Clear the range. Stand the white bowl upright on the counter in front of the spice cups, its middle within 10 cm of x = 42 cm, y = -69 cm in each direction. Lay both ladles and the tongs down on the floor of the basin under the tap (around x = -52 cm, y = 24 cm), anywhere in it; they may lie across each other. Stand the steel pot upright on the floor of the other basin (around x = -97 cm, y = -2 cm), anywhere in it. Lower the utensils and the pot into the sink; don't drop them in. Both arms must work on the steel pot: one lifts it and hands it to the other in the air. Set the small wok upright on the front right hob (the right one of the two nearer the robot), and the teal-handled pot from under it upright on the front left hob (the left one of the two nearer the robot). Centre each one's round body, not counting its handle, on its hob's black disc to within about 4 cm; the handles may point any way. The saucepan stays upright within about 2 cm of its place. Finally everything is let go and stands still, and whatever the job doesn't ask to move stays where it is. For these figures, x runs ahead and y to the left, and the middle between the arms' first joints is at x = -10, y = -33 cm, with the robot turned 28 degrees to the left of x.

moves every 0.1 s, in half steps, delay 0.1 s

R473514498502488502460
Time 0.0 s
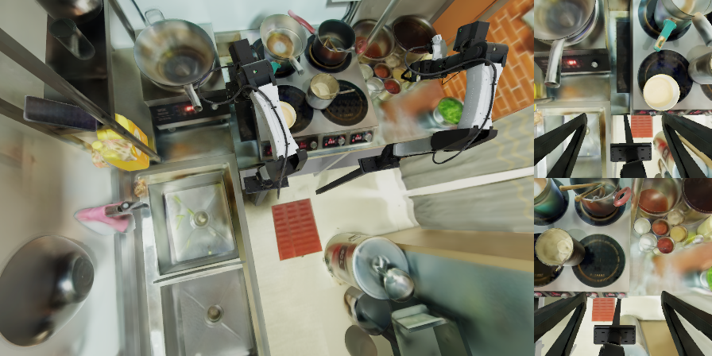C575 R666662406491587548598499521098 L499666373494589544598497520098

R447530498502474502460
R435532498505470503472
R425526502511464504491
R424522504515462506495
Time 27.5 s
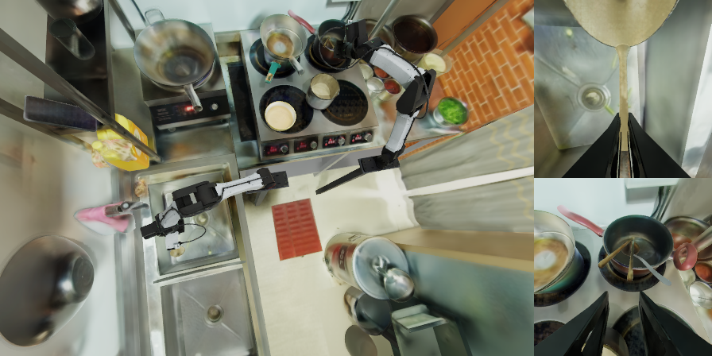C575 R605691463498566575600498504041 L411780250489598481403485482011

R500492500 L498496500
R498492500 L496496501
R500492500 L498498500
R498492500 L498496500
R498492500 L498496500
R500492500
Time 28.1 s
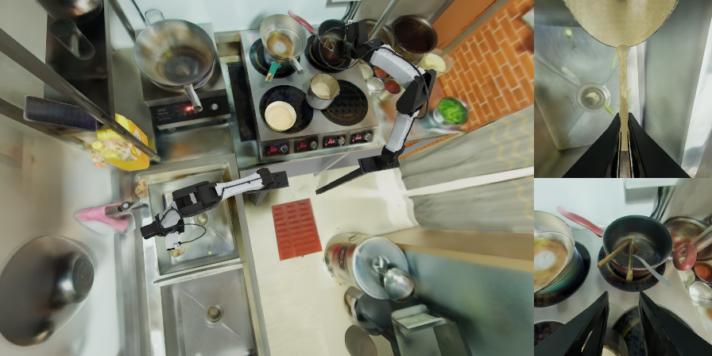C575 R605691463498566575600498504041 L411780250488597481403485482011

R500492500
R498492500
R502510510506506501500 L498528500
R507526519512514500500 L498558500
R511544529516520497500 L500588500
R511546520510518496500 L505586503
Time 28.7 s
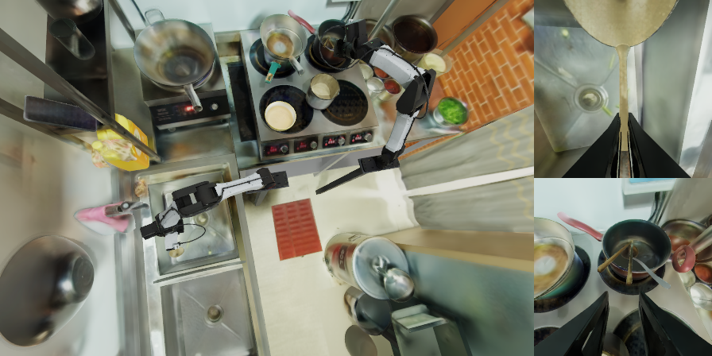C575 R606691464500563578600499501041 L409781249486597480403483482011

R508552527510516496500 L511598506
R507564531507514495500 L507596503
R508578537505516495500 L496602499
R508574527501512494500 L500584502
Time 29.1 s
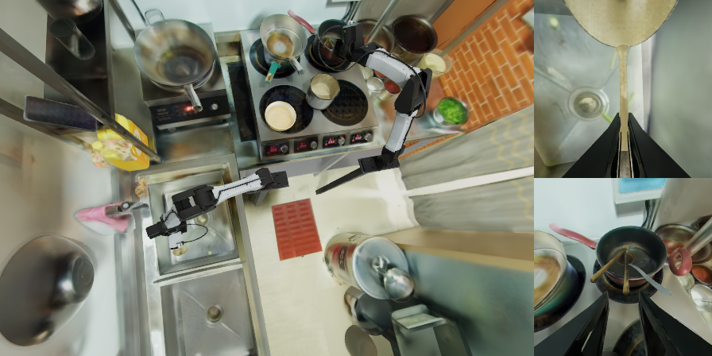C575 R607693469505557582600500493041 L410794249488597481403484482011

R510564527499510494500 L507588503
R508548525499506496500 L507586503
R506542525 L502590502
R504540526 L509584505
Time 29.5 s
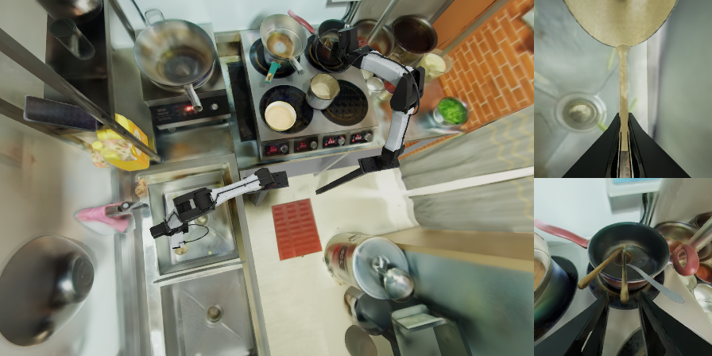C575 R608700472509556582599499489041 L408804249487597480403483482011

R502538526 L515576508
R500538526 L513564506
R500540524 L511556506
R499542520 L511550506
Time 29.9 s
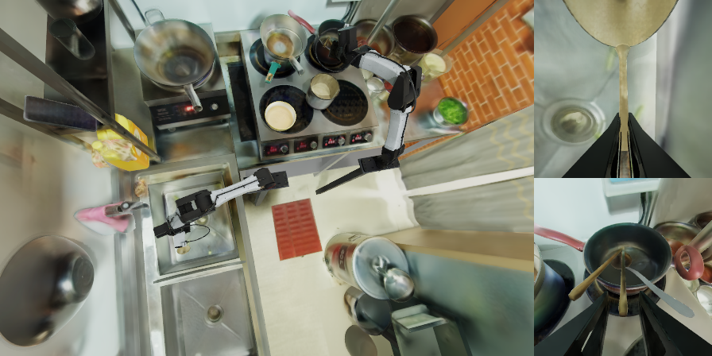C575 R609702476510556583599500488041 L408813249487597480403483482011

R498540514495498495500 L513546508
R496534511495498495500 L515544508
R495532507495496497500 L517546507
R495530505495496497500 L518548509
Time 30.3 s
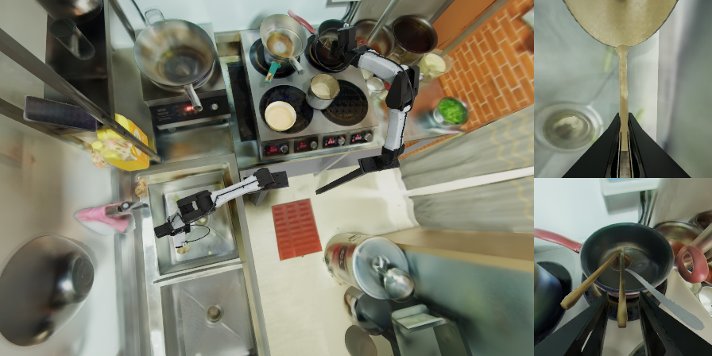C575 R609703478511555583599500487041 L407815248486597480403482482011

R494532503495496495500 L520548509
R496534501495496495500 L520544509503500495490
R496532501495498495500 L520536509503500495490
R496522501 L520532509503500495490
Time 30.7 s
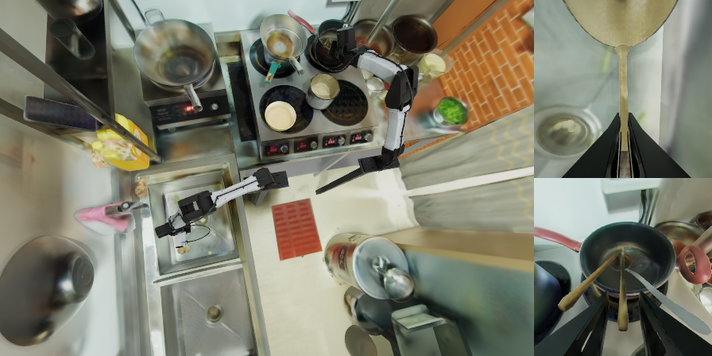C575 R609705478511556582599499487041 L407818248486597480403482482011

R498512498 L520530509503500495490
L518530509503500495490
R498496498 L520530509503500495490
R498496498 L518526509503500495490
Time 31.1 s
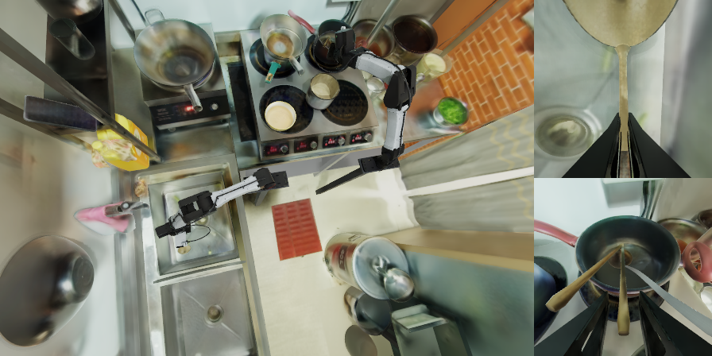C575 R609707479511557582599497488041 L408819248486597480403482482011

R498496498 L515518508
R498496498 L507506503
R500496500
R500496500
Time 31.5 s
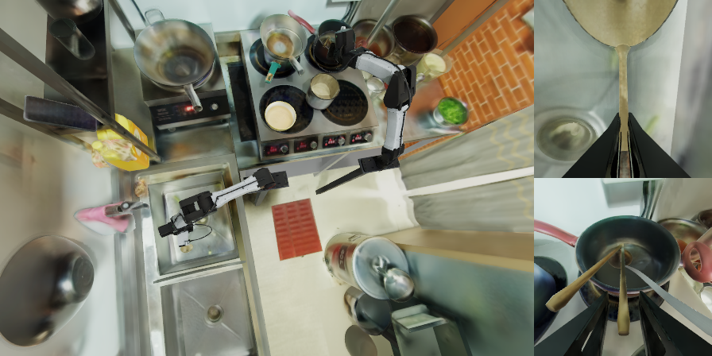C575 R609707479511557582599498488041 L410822249488597481403484482011

R500496500
R500496500
R502496500
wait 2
R500498500500500500460 L498498500500500500529
R502498500500500500460 L498498500500500500529
R502498500500500500484 L498498500500500500522
R500498500500500500493
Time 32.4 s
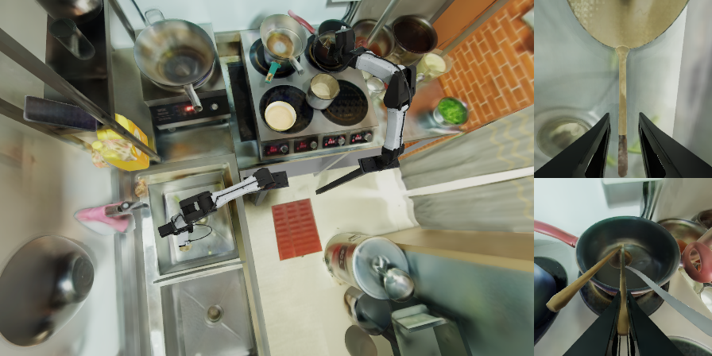C575 R609707479511557582599498488008 L410822249488597481403484482039

R500498498500500500493
R500498498500500500493
hold
R499470492
R495444483
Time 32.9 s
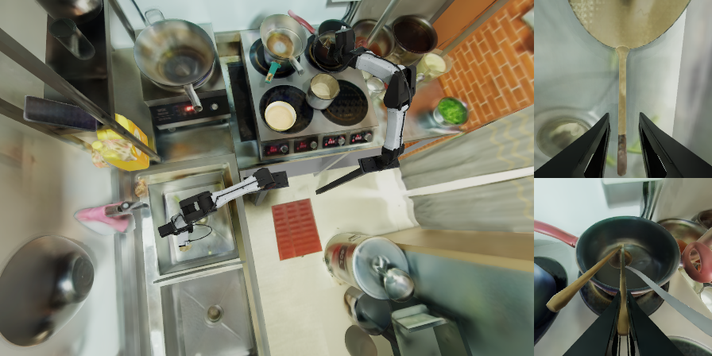C575 R609707479511557581599497488008 L410822249488597481403484482039

R492418475
R489396467
R489398469505500503493
R485382456507502503493 L500464500
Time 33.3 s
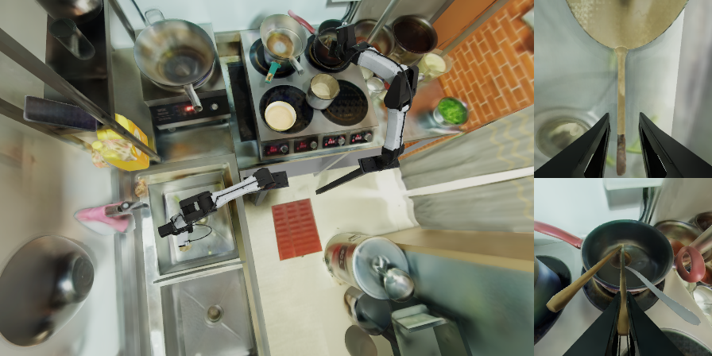C575 R608700476511558580599496489008 L410822249488597481403484482039

R485376444 L502428502
R479368430502500502493 L505390505
R473362421500496500493 L488356502497500509500
R474384425498488498493 L482356503496500513540
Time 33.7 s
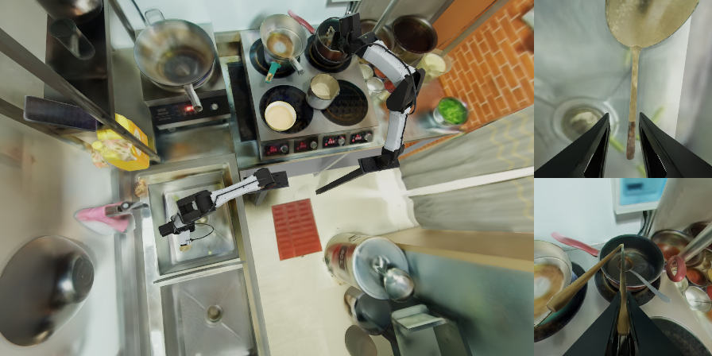C575 R603683470509557582600497491008 L414815251492598483402489481039

R477414433495482495493 L488374512496502515540
R478444439492478489493 L499398522498500512521
R483470456493482491493 L505438521501500506500
R473476458494476491493 L504438526501500506500
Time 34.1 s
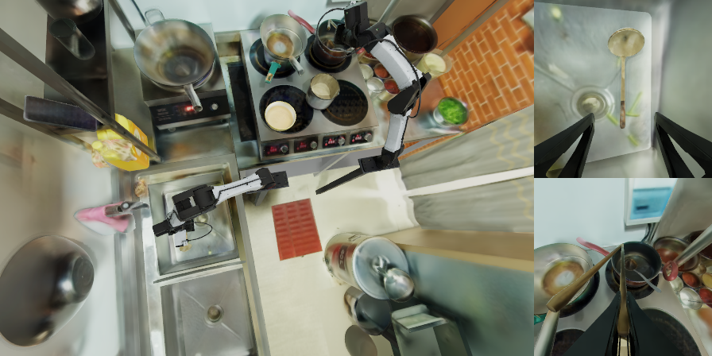C575 R598670461504557582600496498008 L415795252487597481403484481079

R467478457495472493493 L503428530501502508500
R460470452497466492493 L512410539501504508500
R469470458499472496493 L496422527500502510500
R467472459499472496493 L494420527500504512500
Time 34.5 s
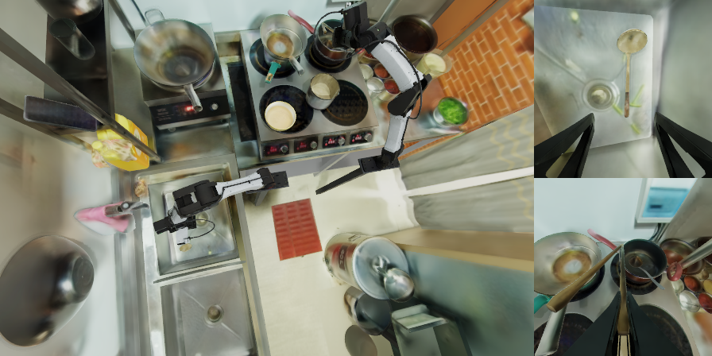C575 R593668456496560580599492511008 L418786255487598482403484481079

R465480457499470496493 L503424534500504510500
R456484454499466494493 L521418545501504508500
R463486461501472496493 L510434535501504508500
R460480464504470497493 L506430536501504508500
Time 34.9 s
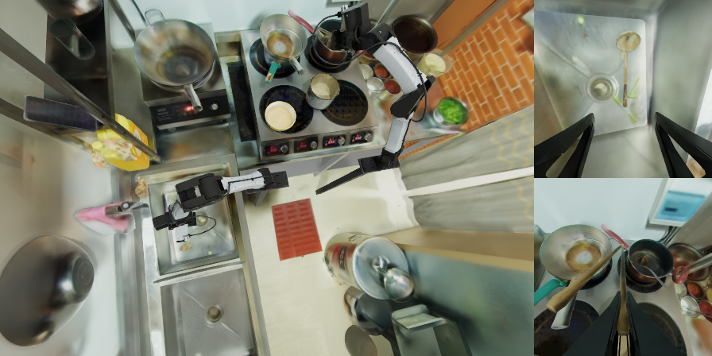C575 R587667450487562577596488525008 L420774260482597482404479483079

R460480462504468499493 L514430538501506508500
R453476459504464499493 L528422548503506506500
R460476466504472501493 L518436540503506506500
R458474464506470501493 L514434540503506506500
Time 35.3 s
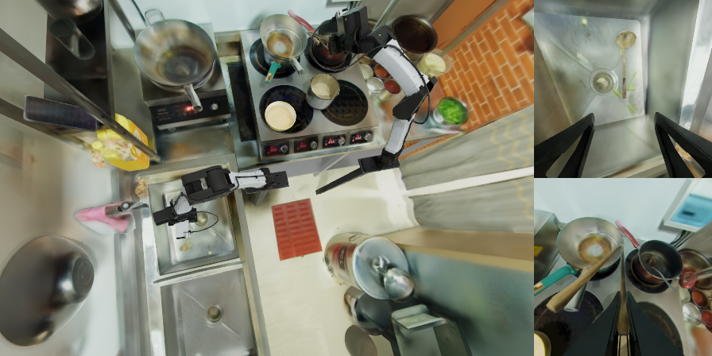C575 R582667445479563575591486538008 L423763264479596483404476485079

R458478462506468501493 L523438545503506504500
R453480457506464501493 L537432555504508501500
R460476464507470503493 L527444544504508501500
R458474464507470503493 L525442543503508504500
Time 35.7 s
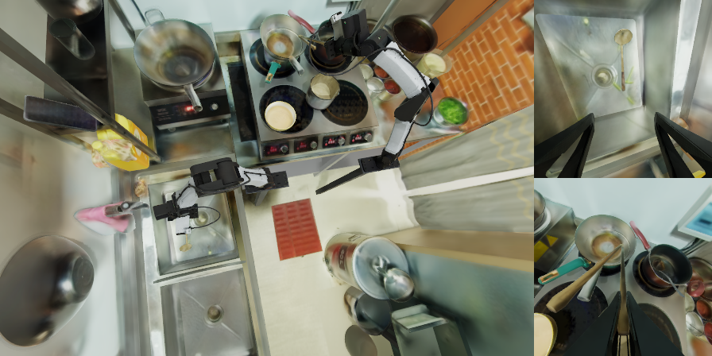C575 R578667440471564571586484549008 L425754269476596484404474487079

R456476462507468503493 L532442546505508503500
R450478455506464501493 L543434556504510501500
R460480462504470501493 L530446546504508501500
R459478460507470503493 L529446544502508502500
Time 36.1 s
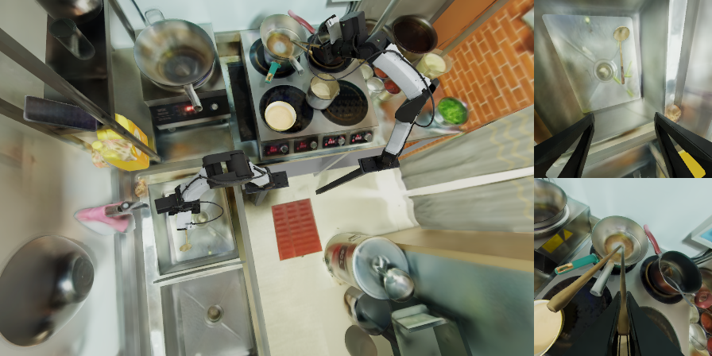C575 R571667434462564566577482562008 L429743274472595485405471491079

R457478460507468503493 L536448549504508501500
R452476453509464503493 L548440557506508499500
R460476462507470505493 L535450545504508501500
R459476460507468505493 L533450543504508501500
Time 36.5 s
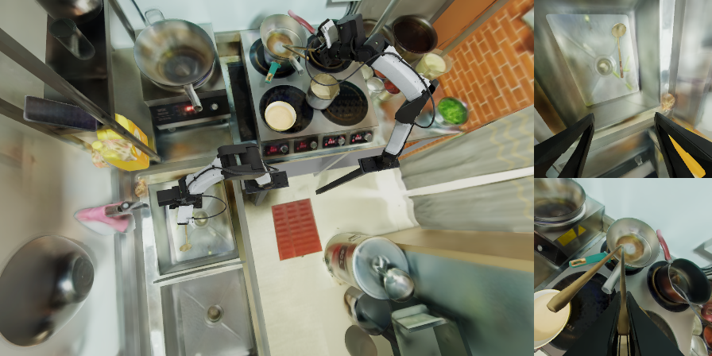C575 R567667430456564562569480570008 L432734279470594486405469494079

R457476458509468505493 L542454548506508499500
R452476453509464503493 L550446557506510497500
R459476458507470505493 L540456546504508499500
R457476456509468505493 L540456546504508499500
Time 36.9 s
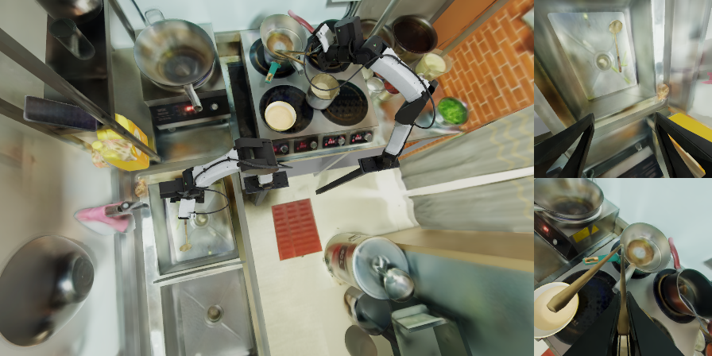C575 R562667425449564557559478578008 L436725285466593488406466498079

R455476459509468507493 L546458547506508497500
R450476453511464506493 L551448557506510497500
R457478460509470507493 L542460546506508497500
R455480459509468507493 L542460548504510497500
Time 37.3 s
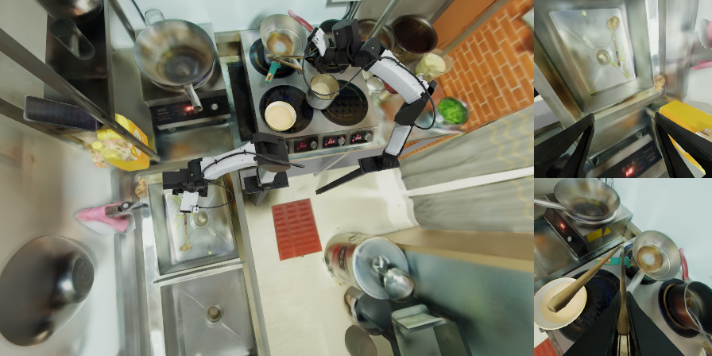C575 R557667420442563551547476585008 L441716291464593490407464501079

R455482459509466507493 L544458550506512497500
R448482454509462507493 L546444560504516501500
R455484461507470507493 L535452545505512503500
R453486459509468507493 L536454549505514503500
